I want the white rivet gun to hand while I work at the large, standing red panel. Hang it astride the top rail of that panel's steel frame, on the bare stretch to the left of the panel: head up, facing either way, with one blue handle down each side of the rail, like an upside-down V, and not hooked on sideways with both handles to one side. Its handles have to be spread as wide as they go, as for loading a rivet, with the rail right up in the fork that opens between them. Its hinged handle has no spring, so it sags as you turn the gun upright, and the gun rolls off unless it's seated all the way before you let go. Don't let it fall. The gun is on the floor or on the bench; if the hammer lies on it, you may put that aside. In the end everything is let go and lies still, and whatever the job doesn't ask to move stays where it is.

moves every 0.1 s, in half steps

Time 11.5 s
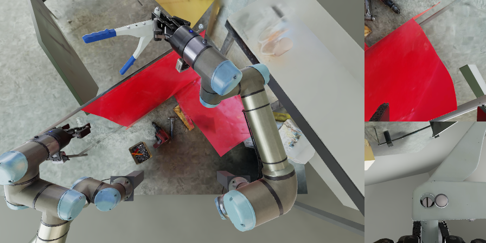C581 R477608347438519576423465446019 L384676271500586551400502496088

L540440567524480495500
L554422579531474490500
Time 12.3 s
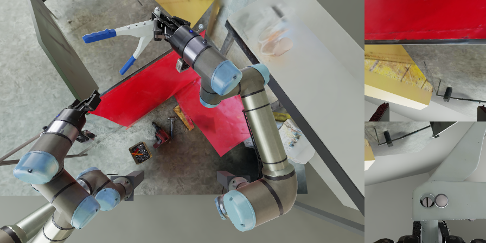C581 R477608347438519576423465446019 L409645296496559580410533472088

L540456519515490484500
L517480508507496492500
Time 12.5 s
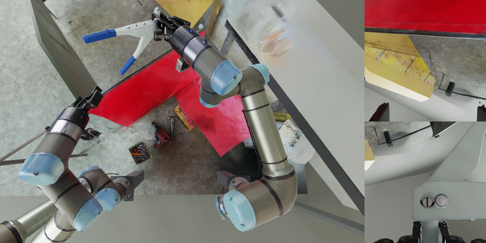C581 R477608347438519576423465446019 L413641297497556583412538471088

L503494503
hold
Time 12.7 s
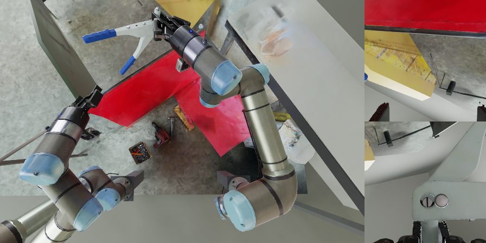C581 R477608347438519576423465446019 L413641297497556583412538471088

hold
hold
L507492506501498497500
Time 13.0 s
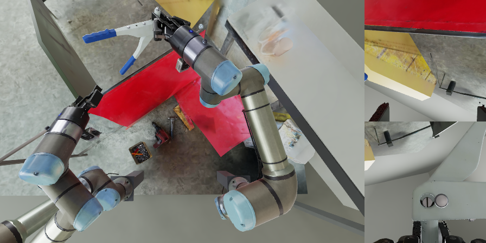C581 R477608347438519576423465446019 L413641297497555583413539471088

L522472519508492490500
L546442538517486479500
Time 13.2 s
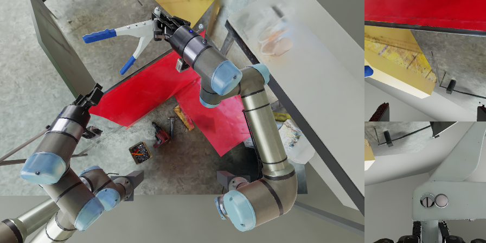C581 R477608347438519576423465446019 L415638299497553585415543470088

L570416551525478469500
L589398558530474460500
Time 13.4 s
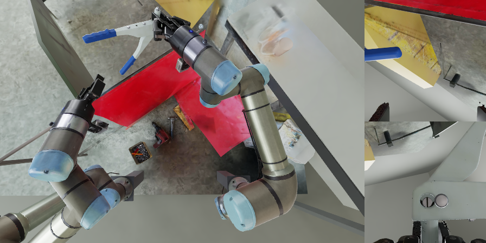C581 R477608347438519576423465446019 L422630304496546589422554468088

L603390556533472452500
L610392548535474446500
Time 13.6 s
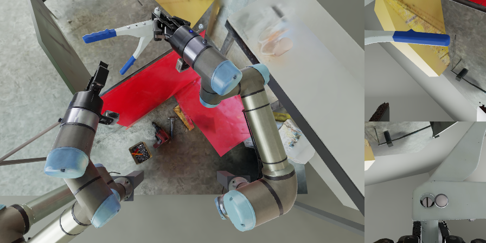C581 R477608347438519576423465446019 L432619309494537593435569468088

L613400536534474445500
L608412523532478445500
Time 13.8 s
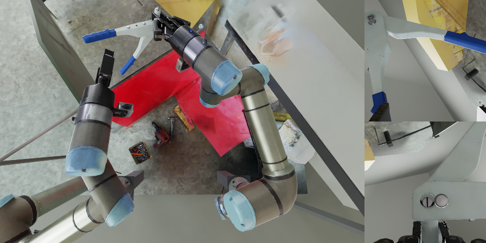C581 R477608347438519576423465446019 L442610312492528596451583472088

L594428512527480450500
L573448506521486459500
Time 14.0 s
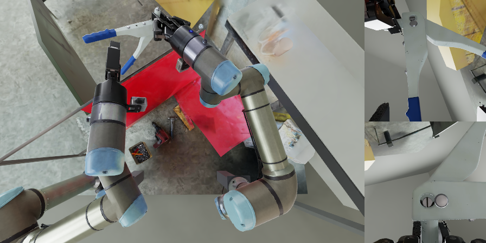C581 R477608347438519576423465446019 L450604313490521597467591477088

L547468500512492474500
L520486500506498489500
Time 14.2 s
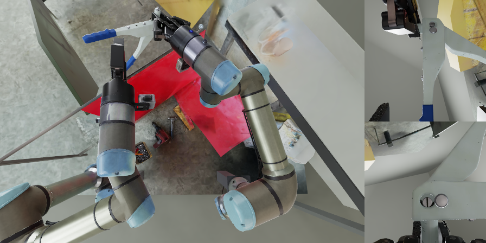C581 R477608347438519576423465446019 L454601313490518598474594480088

L506496499
hold
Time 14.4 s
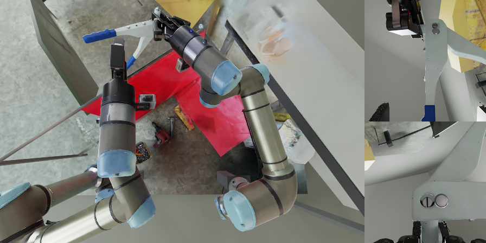C581 R477608347438519576423465446019 L454601313490518598475595480088

hold
hold
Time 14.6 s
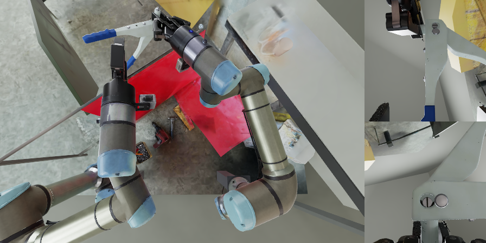C581 R477608347438519576423465446019 L454601313490518598475595480088

L499502512498500501460
L498504523498500501460
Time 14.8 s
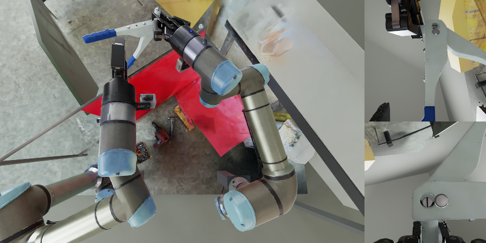C581 R477608347438519576423465446019 L454601314490518598475595480079

L495506533498500501460
L495506531500500500469
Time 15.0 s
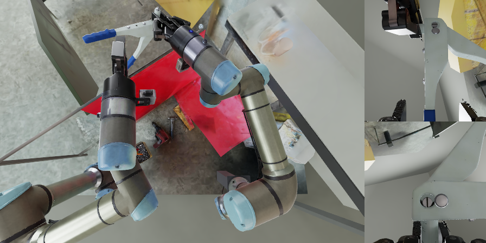C581 R477608347438519576423465446019 L454602317490519598475594479052

L496506529500500500484
L497504526500502500494
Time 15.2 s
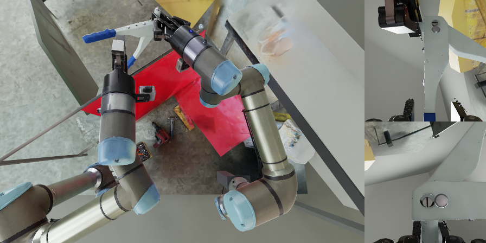C581 R477608347438519576423465446019 L454603320490519598475595479040

L498504523
L496502520
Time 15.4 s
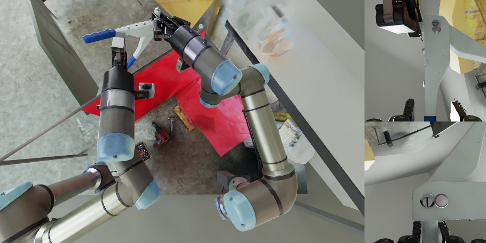C581 R477608347438519576423465446019 L453603322491519598475595479040

L498504519
L497502517
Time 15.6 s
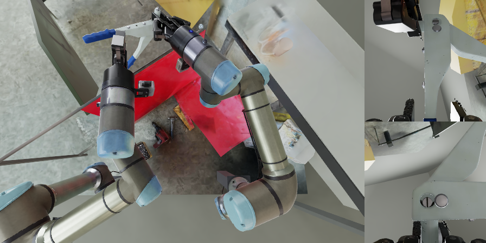C581 R477608347438519576423465446019 L453603323491519598475595479040

L499502516
L498502514
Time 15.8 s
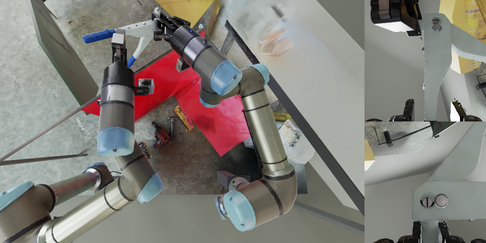C581 R477608347438519576423465446019 L453603325491519598475595479040

L500502513
L499502512
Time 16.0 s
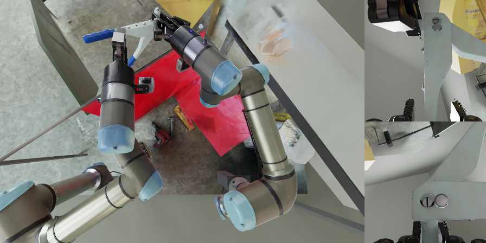C581 R477608347438519576423465446019 L453604326491519598475594479040

L498500510
L498500510
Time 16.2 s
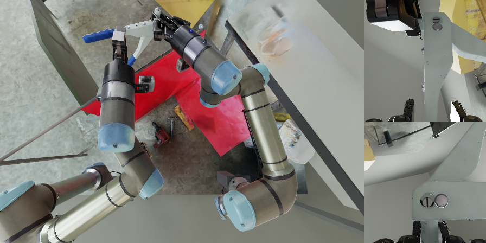C581 R477608347438519576423465446019 L453604327491519598475594479040

L498500510
L499502507
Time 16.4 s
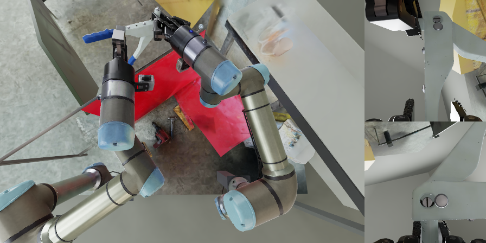C581 R477608347438519576423465446019 L453604328491519598475595479040

L499502507
L499500507
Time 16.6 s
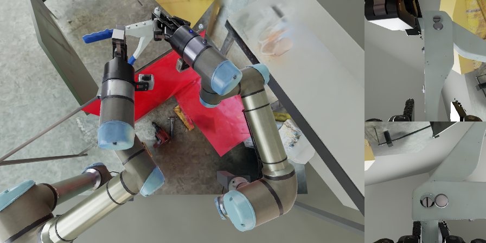C581 R477608347438519576423465446019 L453604328491519598475595479040

L499500507
L498500505
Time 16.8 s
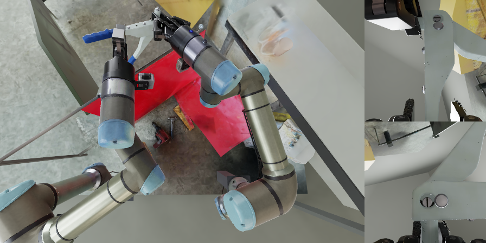C581 R477608347438519576423465446019 L453604329491519598475594479040

L498500505
L499500507
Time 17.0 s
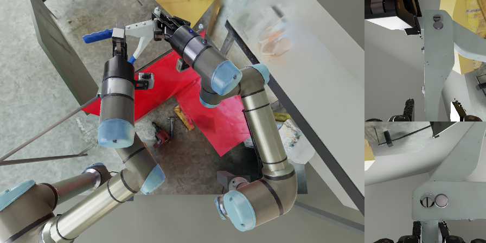C581 R477608347438519576423465446019 L453604329491519598475595479040

L499500507
L499502507
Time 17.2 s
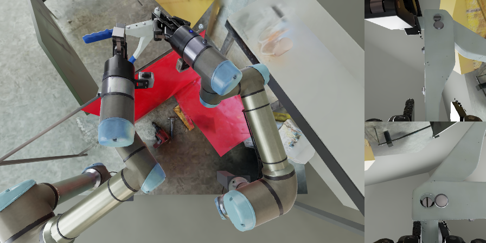C581 R477608347438519576423465446019 L452604330491519598475594479040

L498500505
L500500504
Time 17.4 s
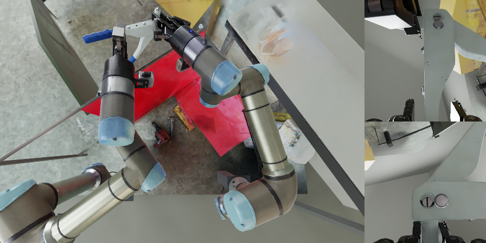C581 R477608347438519576423465446019 L452605330491519598475595479040

L500500504
L500500504
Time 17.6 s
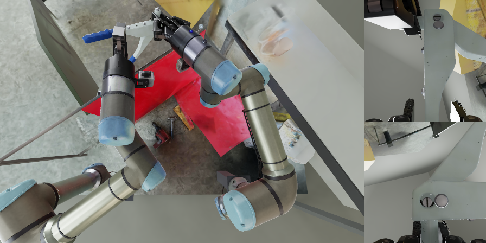C581 R477608347438519576423465446019 L452605330491519598475594479040

hold
hold
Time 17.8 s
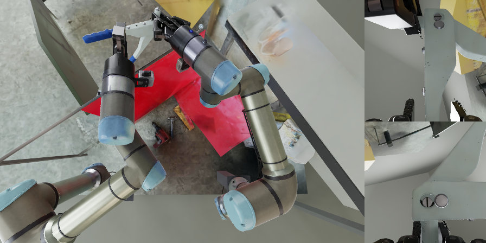C581 R477608347438519576423465446019 L452605331491519598475595479040

hold
hold
L498500501498500501460
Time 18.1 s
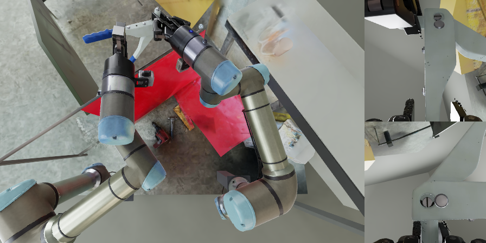C581 R477608347438519576423465446019 L452604331491519598474594479040

L500500500498500501460
L500500500500500500461
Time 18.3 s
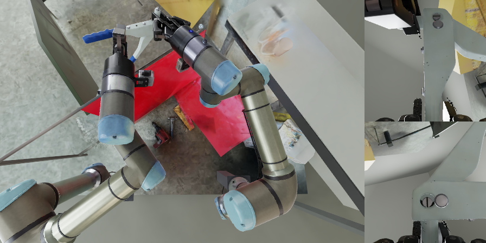C581 R477608347438519576423465446019 L452605331491519598474594479020

L500500500502500499476
L500500500500500500484
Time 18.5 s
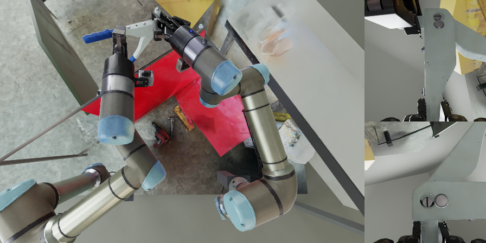C581 R477608347438519576423465446019 L452605331491519598474594479016

L500500500498500501484
L500500500500500500484
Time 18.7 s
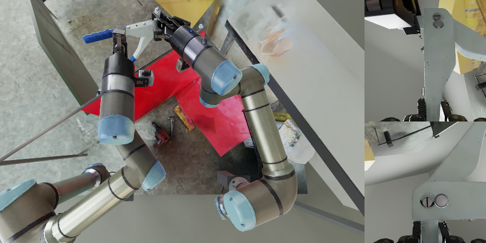C581 R477608347438519576423465446019 L452605331490519598474594479016

hold
hold
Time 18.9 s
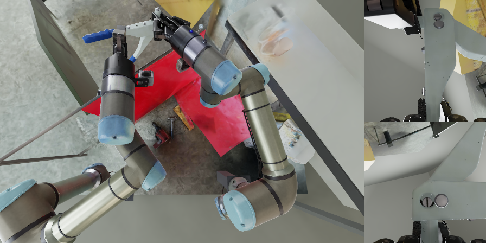C581 R477608347438519576423465446019 L452605331491519598474594479016

hold
hold
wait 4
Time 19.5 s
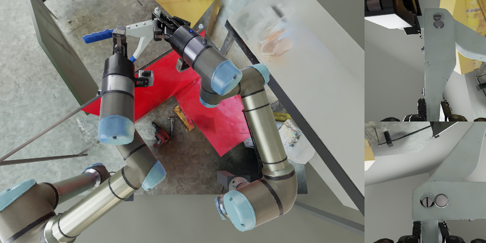C581 R477608347438519576423465446019 L452605331491519598474594479016

R500500500500500500525
R500500500500500500525
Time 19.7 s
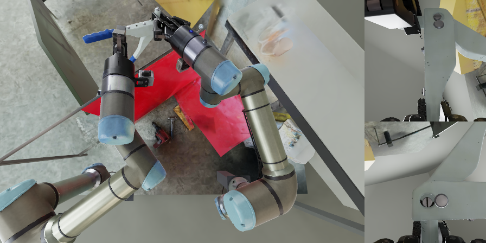C581 R477608347438519576423465446024 L452605331491519598474594479016

R500500500500500500525
R498500501500500500515
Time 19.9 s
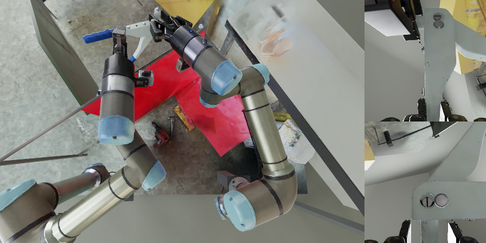C581 R477608347438519576423465446043 L452605331491519598474594479016

hold
hold
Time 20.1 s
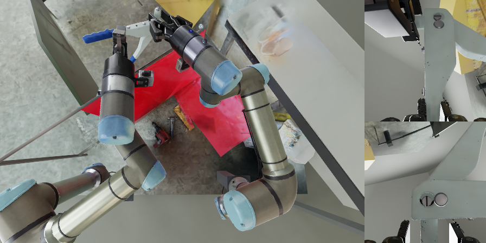C581 R476608347438519576423465446044 L452605331491519598474594479016

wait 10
R507498490
R514496483
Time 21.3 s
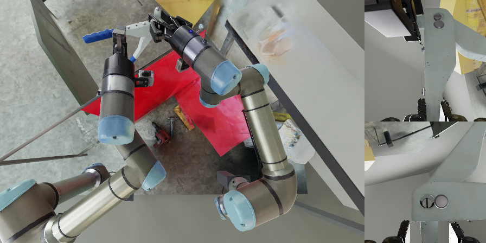C581 R477609347438519576423465447044 L452605331491519598474594479016

R519492478
R517490479
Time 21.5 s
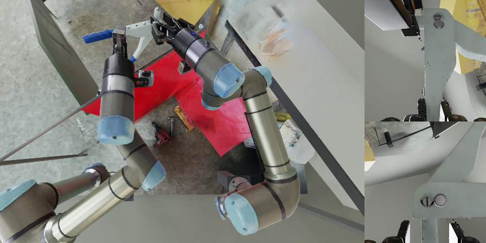C581 R478608345438519576423465447044 L452605331491519598474594479016

R516492482
R514492483
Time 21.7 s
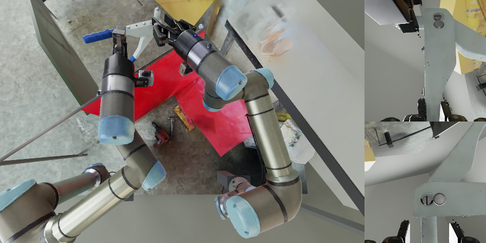C581 R480608344438519576423465447044 L452605331491519598474594479016

R511492486
R509494487
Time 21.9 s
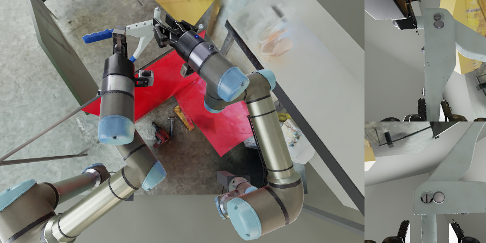C581 R480607342438519576423465447044 L452605331491519598474594479016

R509494487
R511494486
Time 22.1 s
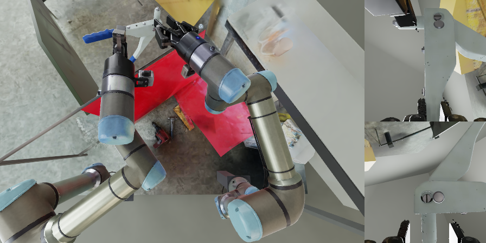C581 R481607341438519576423465447044 L452605331491519598474594479016

R510494489
R508494490
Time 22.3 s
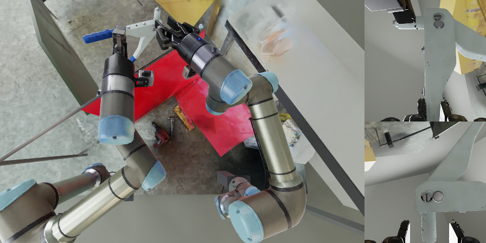C581 R482607341438519576423465447044 L452605331491519598474594479016

R507494490
R507494490
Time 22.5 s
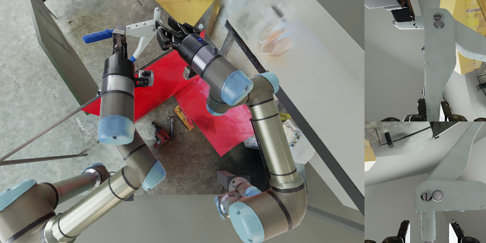C581 R482607340438519576423465447044 L452605331491519598474594479016

R507494492
R507494492
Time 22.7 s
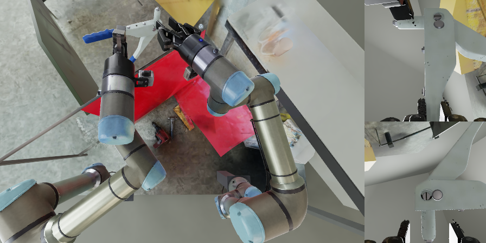C581 R483607339438519576423465447044 L452605331491519598474594479016

R507496492
R506496493
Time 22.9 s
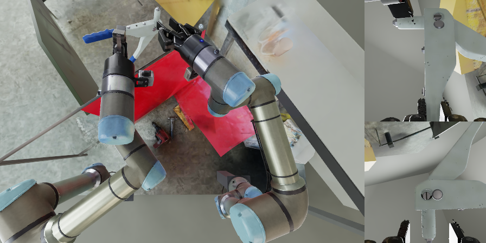C581 R483607339438519576423465447044 L452605331491519598474594479016

R506496493
R506496493
